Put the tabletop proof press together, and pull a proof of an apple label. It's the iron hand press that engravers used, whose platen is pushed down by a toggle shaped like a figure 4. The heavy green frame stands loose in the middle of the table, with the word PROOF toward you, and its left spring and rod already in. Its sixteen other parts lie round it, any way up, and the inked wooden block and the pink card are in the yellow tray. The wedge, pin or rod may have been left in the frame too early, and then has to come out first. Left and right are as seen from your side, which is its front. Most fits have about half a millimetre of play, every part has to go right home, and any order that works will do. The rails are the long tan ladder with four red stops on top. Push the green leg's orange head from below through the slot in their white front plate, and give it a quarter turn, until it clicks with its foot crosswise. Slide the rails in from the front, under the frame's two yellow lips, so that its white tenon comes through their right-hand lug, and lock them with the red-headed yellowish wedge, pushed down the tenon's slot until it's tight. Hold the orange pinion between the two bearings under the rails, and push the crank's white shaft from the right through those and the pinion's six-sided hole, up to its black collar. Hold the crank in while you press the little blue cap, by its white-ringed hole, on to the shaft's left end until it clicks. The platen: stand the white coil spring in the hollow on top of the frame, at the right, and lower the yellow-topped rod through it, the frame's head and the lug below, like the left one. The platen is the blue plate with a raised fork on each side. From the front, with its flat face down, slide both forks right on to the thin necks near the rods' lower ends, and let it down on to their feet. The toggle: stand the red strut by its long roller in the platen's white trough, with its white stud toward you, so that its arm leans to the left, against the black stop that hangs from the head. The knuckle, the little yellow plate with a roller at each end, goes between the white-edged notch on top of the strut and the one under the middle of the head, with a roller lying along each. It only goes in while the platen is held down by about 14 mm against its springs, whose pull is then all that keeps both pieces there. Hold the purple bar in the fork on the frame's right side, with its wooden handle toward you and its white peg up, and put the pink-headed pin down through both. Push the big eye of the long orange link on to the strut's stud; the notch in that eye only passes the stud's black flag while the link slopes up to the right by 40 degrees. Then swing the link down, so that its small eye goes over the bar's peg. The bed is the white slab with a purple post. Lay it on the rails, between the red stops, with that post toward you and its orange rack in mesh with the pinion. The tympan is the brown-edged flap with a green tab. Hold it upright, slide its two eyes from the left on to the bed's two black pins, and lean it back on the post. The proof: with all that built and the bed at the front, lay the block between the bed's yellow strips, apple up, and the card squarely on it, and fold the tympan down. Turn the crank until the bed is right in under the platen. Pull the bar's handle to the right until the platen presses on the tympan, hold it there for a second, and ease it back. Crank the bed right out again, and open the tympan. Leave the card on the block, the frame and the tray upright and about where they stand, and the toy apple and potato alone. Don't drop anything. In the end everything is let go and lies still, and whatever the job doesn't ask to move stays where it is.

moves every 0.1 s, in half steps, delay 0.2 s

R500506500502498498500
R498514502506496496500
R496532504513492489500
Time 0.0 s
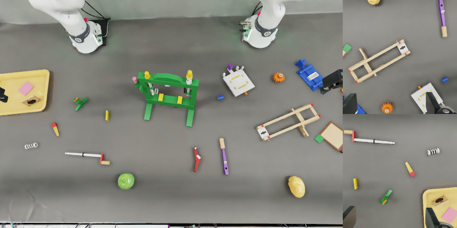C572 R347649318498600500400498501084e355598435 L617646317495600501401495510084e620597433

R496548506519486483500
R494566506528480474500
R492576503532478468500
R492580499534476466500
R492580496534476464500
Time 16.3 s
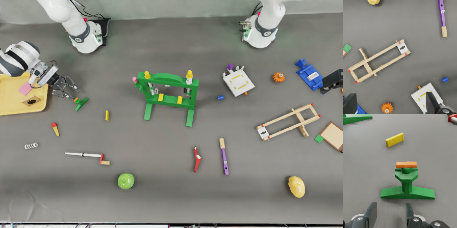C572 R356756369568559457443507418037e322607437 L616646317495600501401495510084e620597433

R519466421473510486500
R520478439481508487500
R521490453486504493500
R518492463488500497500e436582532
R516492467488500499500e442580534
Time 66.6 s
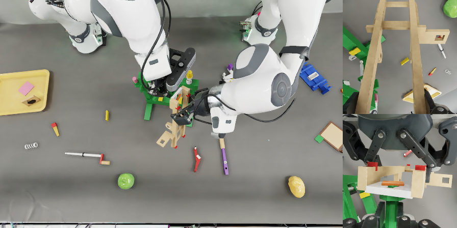C572 R490653322515597483449493414016e403621419 L496666313439578516446475419077e600616405

R464488502427496455490e303332638 L465460512499502510490
R464488502427496455490e303332638 L465460512499502510490
R464488502427496455490e303332638 L465460512499502510490
R464488502427496455490e303332638 L465460512499502510490
R464488502427496455490e303332638 L465460512499502510490
R464488502427496455490e303332638 L465460512499502510490
R492466475488500503490 L465460512499502510490
R494466476490502507490 L465460512499502510490
R497468478491502509490 L463460512499502512490
R498462476490502507490 L465454512499500512490
R502458470488500505490 L470448506497500512490
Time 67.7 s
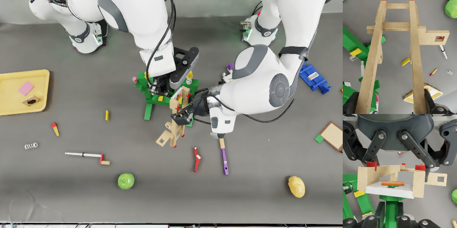C572 R490654323511598481448489415016e405622420 L496667314440578517446476420077e600616405

R502456468486498501490e511558449 L470446504497500512490
R502454470484498499490 L470444504497500514490
R500454470484498499490 L468444506497500514490
R500454472484498499490 L466442506497500514490
R498454472484498499490 L466442506497500514490
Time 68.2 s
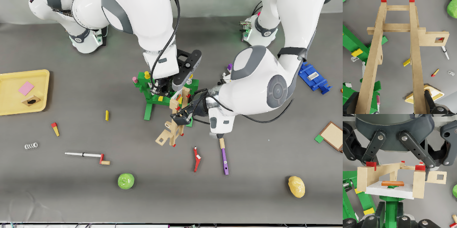C572 R490654323508598483447489416016e407628416 L496668314440578517446476420077e599616405

R498454472484498499490 L466442506497500514490
R498454472484498499490 L466442506497500514490
R498454472480498501490 L466442506497500514490
R500454470478500501490 L466442506497500514490
R500454470468502502490 L466442506497500514490
R500454470462502506490 L463442508497500514490
R500452472455504515490e531472582 L461440512497502514490
R495450478463502514490e530488562 L455440517499502514490
R493454480473500508490 L455444519499502514490
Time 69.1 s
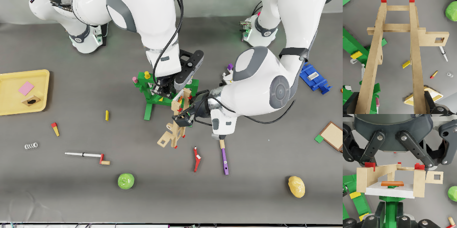C572 R492655322506597476446483418016e409626420 L497668313440579516446476419077e600616405

R495458478482498503490 L457448519499502514490
R497460478488496497490 L459450519501502514490
R497462478490496497490 L459452519501502512490
R497462478490496497490 L459452519501502512490
R497462478490496497490 L459452519501502512490
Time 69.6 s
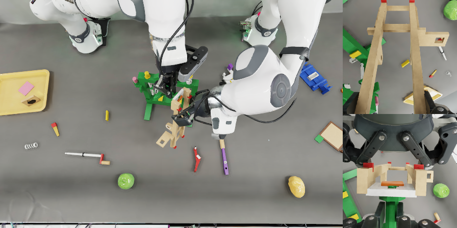C572 R491653322500594467446472421016e412625427 L497667313440579516446475420077e600616405

R497462478488496497490 L459452519501502512490
R497462478488496497490 L459452519501502512490
R497462478488496497514 L459452519501502512490
R497462478488496497512 L459452519501502512490
R497462478488496497512 L459452519501502512490
R487462477490498499500 L461452516501500512490
R484466475490500501500 L467458516501500512490
R486470475490500501500 L469462516503500510490
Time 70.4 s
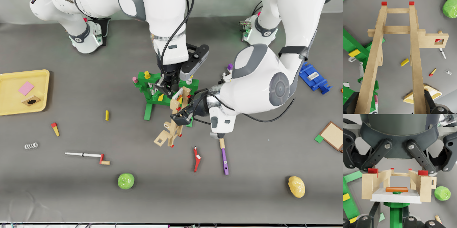C572 R493653322501594466446472420028e413625427 L496666313440578515446474420077e599616405

R486472475490500501500 L469464516503500510490
R486472475490500501500 L469464516503500510490
R486472475490500501500 L469464516503500510490
R486472475490500501500 L469464516503500510490
R486472475490500501500 L469464516503500510490
R486472475490500501500 L469464516503500510490
R486472475490500501500 L469464516503500510490
R486472475490500501500 L469464516503500510490
R486472475490500501500 L469464516503500510490
R486472475490500501500 L469464516503500510490
R486472475490500501500 L469464516503500510490
R486472475490500501500 L469464516503500510490
R486472475490500501500 L469464516503500510490
R487466477490500501500 L469464516503500510490
R487460479490498499500 L469464516503500510490
R489442485490498499500 L469464516503500510490
R491426491490498499500e501510484 L469464516503500510490
R484400497490498497500e496510476 L471464516503500510490
R478374501488498497500 L473466514503500510490
R460352499484498499500 L477470511503500510490
R444338496482498501500 L485480509504498506490
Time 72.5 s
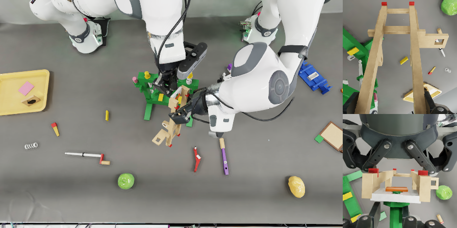C572 R492650323503595468446475420028e412625427 L494664314439577515446473421077e599616405

R448366493482498501500 L494492504
R426368491486498503500 L504498498
R408368490488498505500e458488461 L510500493
R398368492488498507500 L513500491
R415386487485498509500 L513500491
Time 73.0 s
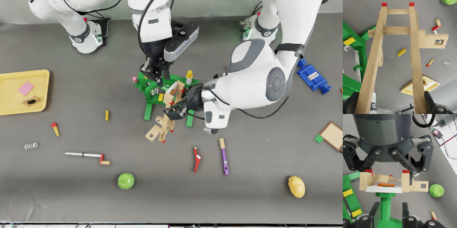C572 R486634324506594467445475420028e408622425 L490661316436575517446472420077e599616406

R417392489485498511500e459500449 L510500495
R434410494485496511500e465506450 L506500496
R439420490485498513500
R452436493485500513500
R464448496485500513500
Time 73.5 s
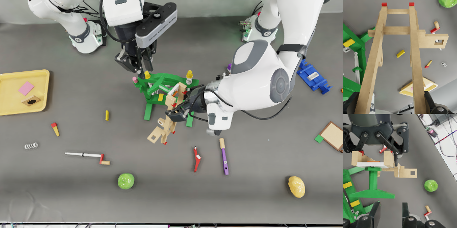C572 R474621324509594468445477419028e403620421 L492661315436575516447472420077e599616405

R474454500487500511500
R474456498487500511500
R474456496487500511500
R474456494485500511500
R480456493485500511500
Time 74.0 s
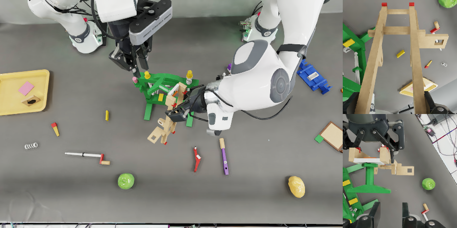C572 R472619324508594468445477419028e402620420 L492661315436575516447472420077e599616405

R494456498486496507500
R512460507488494505500
R523466513488492503500
R525472518492492503500
R521478515494494502500
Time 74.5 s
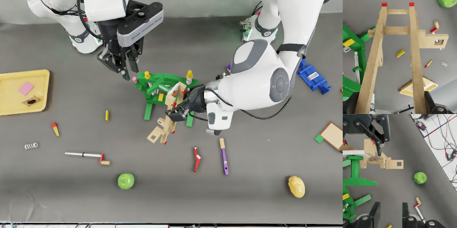C572 R466617321503593465444472422028e400620417 L491660315436575516447472420077e599616405

R513488511
R508496504
R506504502
R504506502
R504506502
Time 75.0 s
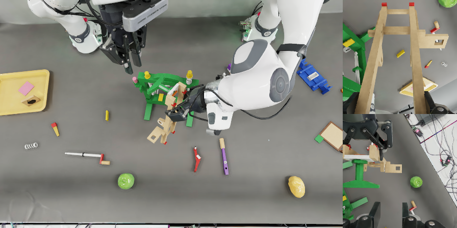C572 R469613323503592460447468421028e400621417 L491660315436575516447472420077e599616405

R502504504
hold
hold
hold
hold
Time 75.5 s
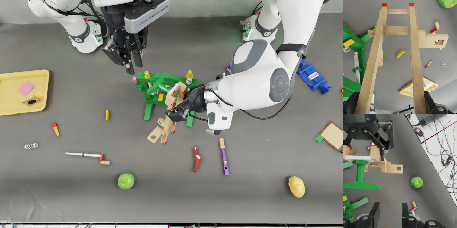C572 R469614323503592461447468421028e400621417 L491661315436575516447472420077e599616405

hold
hold
hold
R500494502
R498494502
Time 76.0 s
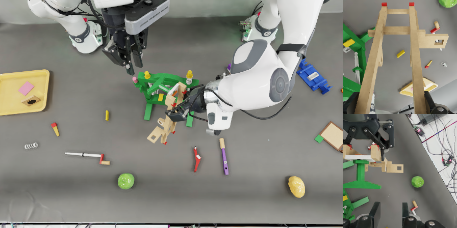C572 R469614323503592461447469421028e400621417 L491661315436575516447472420077e599616405

R498494502
R498496500
hold
hold
hold
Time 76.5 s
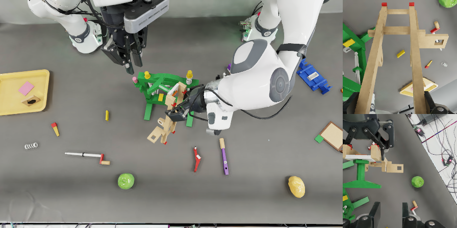C572 R469614323504592461447469421028e400620417 L491661315436575516447472420077e599616406

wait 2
L500504500502500502490
L500508500506498504490
L498516498516492507490
L498522496521488511490
L497532492531482514490
L495540486539478518490
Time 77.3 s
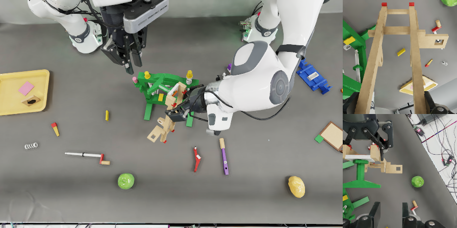C572 R469614323504592461447469421028e400620417 L491662316435573518449474418077e599616405

L489544481543476519490
L485548479545474521490
L481546479547472521490
L479542479547472523490
L479540481547472523490
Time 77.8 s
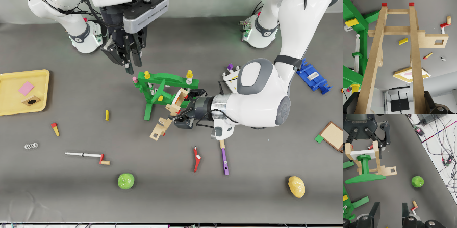C572 R469614323504592461447469421028e400620417 L492669315425561526460490409077e602618402

L479538481547472523490
L481536481547472521490
L481536481547472521490
L481536481547472521490
L481536483549474521490
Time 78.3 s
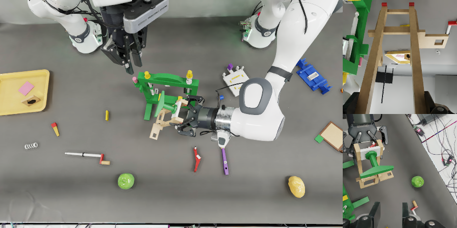C572 R469614323504592461447469421028e400620417 L490678313414543528475513404077e604623398

L481536483549474521490
L483536483549474523490
L485522483535480516490
L487520485533482514490
L487514485531484514490
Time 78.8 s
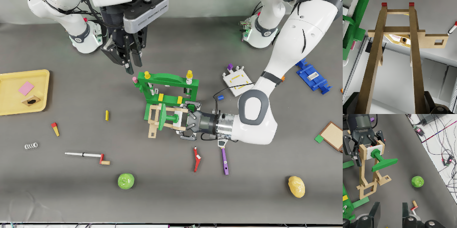C572 R469614323504592461447469421028e400620417 L489686312406525524486536408077e607627394

L485510485531482514490
L487508487525486512490
L487508489523488511490
L489506489523488511490
L489508487525488512490
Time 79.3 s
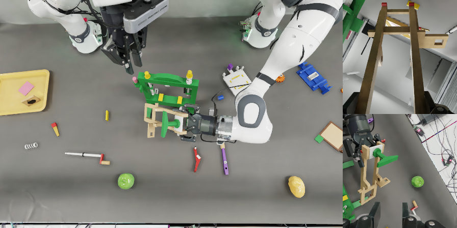C572 R469614323504592461447469421028e400620417 L488690311403516519491549413077e608629392

L489506487521490509490
L489504489519490509490
L489502487517492509490
L491498489514492507490
L491496491512494507490
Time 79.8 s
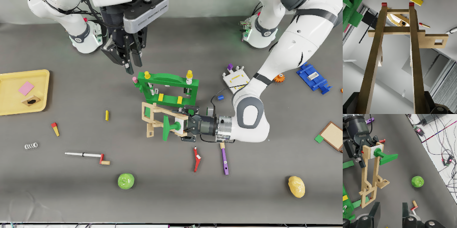C572 R469614323504592461447469421028e400620417 L488693310402510516493556418077e609631391

L491494491510496505490
L491492491508496504490
L491492491508496504490
L491492491508496504490
L492492494506498504490
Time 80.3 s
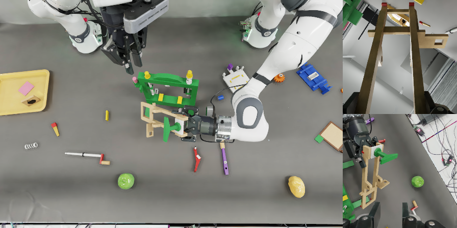C572 R469614323504592461447469421028e400620417 L488693310401509514493558419077e609631390

L496496494
L498498494
L498500494
L498500496
L496498496
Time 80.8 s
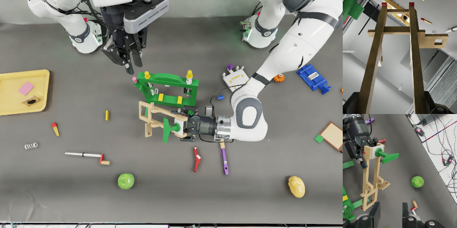C572 R469614323504592461447469421028e400620417 L487692309401506513493561421077e611632390

hold
hold
hold
L498504504
L498504504
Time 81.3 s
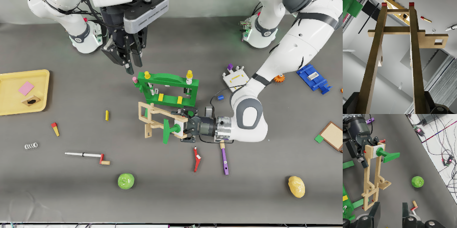C572 R469614323504592461447469421028e400620417 L487692309401506513493561421077e611632389

L498504504
L500504502
L500504502
L502504500
L502504500
L502504500
L502504500
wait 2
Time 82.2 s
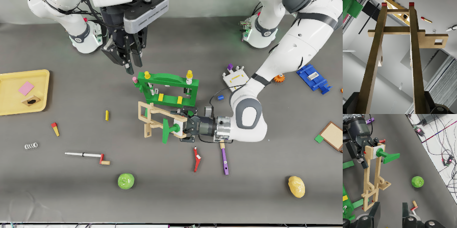C572 R469614323504592461447469421028e400620417 L487692309401506513493561421077e610633389

hold
hold
R500500500500500500506
R500500500500500500506
R500500500500500500505
hold
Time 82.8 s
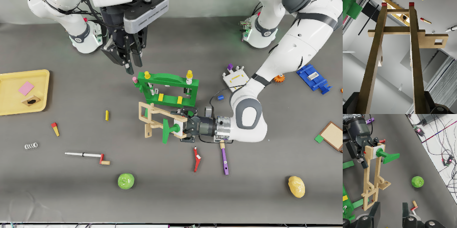C572 R469614323504592461447469421031e400620417 L487692309401507513493560421077e610633389

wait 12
R500498500e500500500
R502494498498502498500e498500498
R508490499498504494500e496500496
R514484499497506490500e494500494
R520476497497508484500e493502492
R526472500495510478500e489502487
R534468502498512474500e487502485
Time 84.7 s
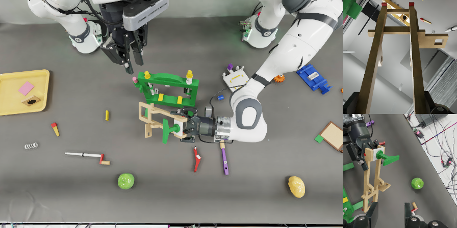C572 R470612323505592460446469422034e400620417 L487692309401507513493560421077e610633389

R540466505496514472500e485502483
R544466509498516470500e483502483
R543464515500516468500e481500485
R547464519504518466500e479498485
R543462525506520464500e477496487
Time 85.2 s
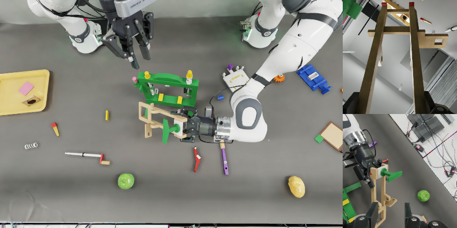C572 R476606323518589457437477426034e397621413 L487692309401507513493560421077e610633389

R552466535513518461500e473494484
R556474540515520459500e465498478
R546480537518524461500e461498476
R538486538524526463500e459496475
R537492542530528464500e459494479
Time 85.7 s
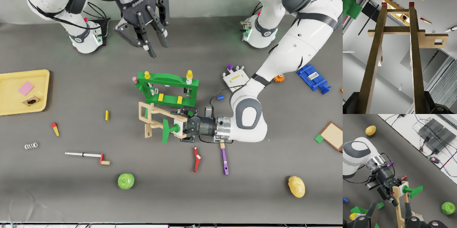C572 R488602328534585459428496431034e394622410 L487692309401507513493560421077e610633389

R535498546536530464500e459494481
R531504546540534464500e455492481
R525510544546538467500e449492481
R520516539552542469500e447490483
R512522533560546472500e445490484
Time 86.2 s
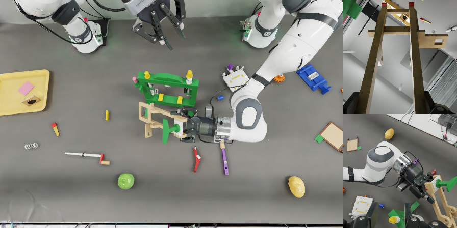C572 R498607337546584473421525444034e388624404 L487692309401507513493560421077e610633389

R506524528564550472500e443488486
R501522520570554474500e441488488
R493522512573558479500e439486490
R486520501577564481500e440484494
R483514489581568483500e440482498
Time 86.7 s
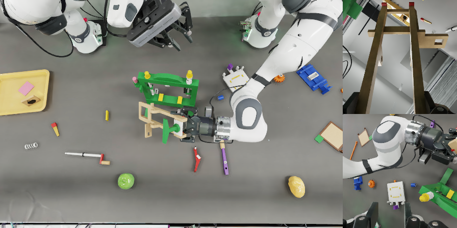C572 R503621346553584497417552479034e379627398 L487692309401506513493560421077e610633389

R479508479583572485500e440480502
R472502464585576489500e441478506
R469496450585578491500e443476508
R466490436585580493500e445476513
R461486423584580495500e447474515
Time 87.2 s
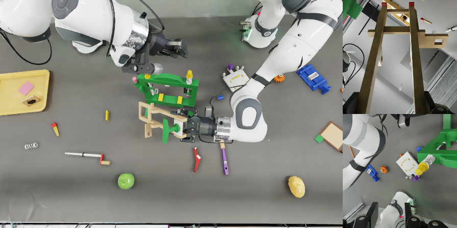C572 R501636348560576523422549539034e368629393 L487692309401506513493560421077e610633389

R458482411584582495500e449472517
R452478399582582497500e451472519
R449474391578580497500e453470521
R443470384574578499500e456468523
R441468380570576498500e460466526
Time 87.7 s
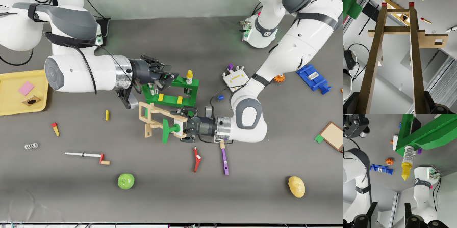C572 R494647340572559537449508586034e357631391 L487692309401506513493560421077e610633389

R440466378564572498500e464466528
R437464380558568498500e470464528
R437460382552564499500e474462528
R439458386546560499500e480462529
R445452392538554498500e486460529
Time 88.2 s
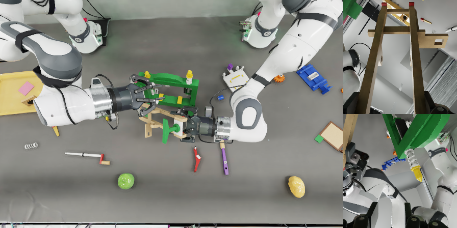C572 R485655325583543535482462591034e348632391 L487692309401506513493560421077e610633389

R450446403528548498500e492460530
R458440411518542499500e498460528
R467432424508534501500e504460528
R476426432500528500500e510460527
R482422439496524500500
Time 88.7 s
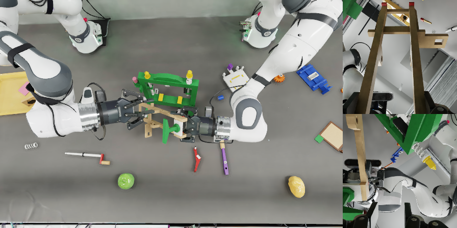C572 R477661316589535528499438579034e343633391 L487692309401506513493560421077e610633389

R486420441492522499500
R486420441492522499500
R486420439492522499500
R485426449492518499500
R488438465492512501500
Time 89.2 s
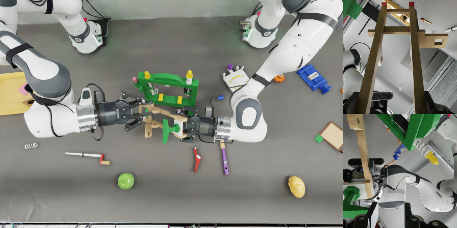C572 R476660314591534524503436577034e343632392 L487692309401506513493560421077e610633389

R495458482492506501500
R502480494
R506496500
R506506500
R506510498
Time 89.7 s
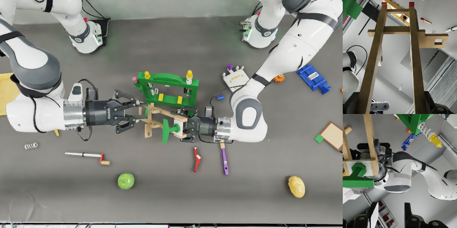C572 R474650308592536516510440579034e344626396 L487692309401506513493560421077e610633389

R506508500
R508502503
R508500503
R504498500
R502496498
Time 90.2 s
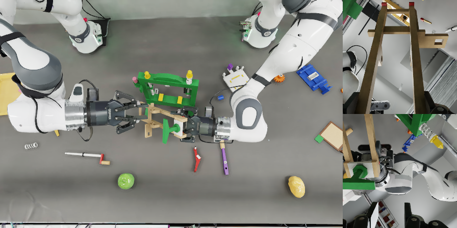C572 R474652308592537517510439579034e345626396 L487692309401506513493560421077e610633389

R500494498
R500492498
R500492498
R498496498
hold
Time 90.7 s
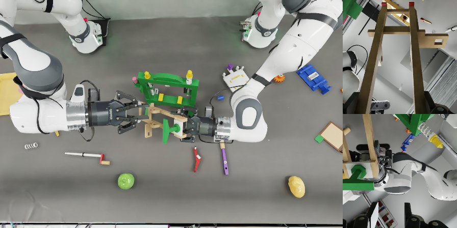C572 R475651308592535517509439578034e345627395 L487692309401506513493560421077e610633389

hold
hold
R498512502
R498520502
R498548502
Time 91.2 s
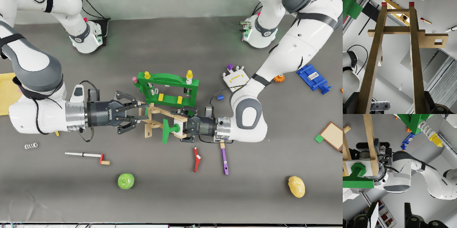C572 R475651308592535517509439579034e344628395 L487692309401506513493560421077e610633389

R498572502
R500598504
R500612506
R497610508
R497608508
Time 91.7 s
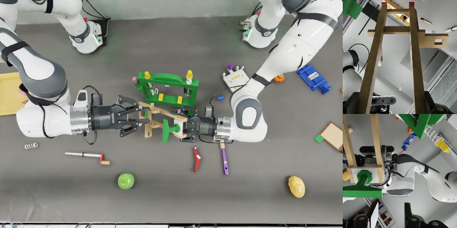C572 R475659307593534517507439579034e343631393 L487692309401506513493560421077e610633389

R497606508
R497602508
R497606510
R499604510500500506500
R499598508500500506500
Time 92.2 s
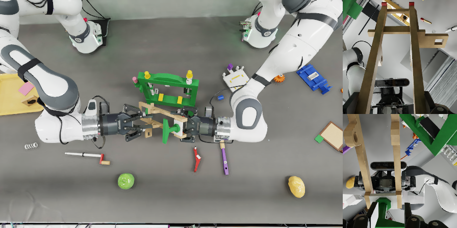C572 R475677307593533517507438579034e342637389 L487692309401506513493560421077e610633389

R499576508500500506500
R499566508498500506500
R497556508497498508500
R497554508496498508500
R496550508495498510500
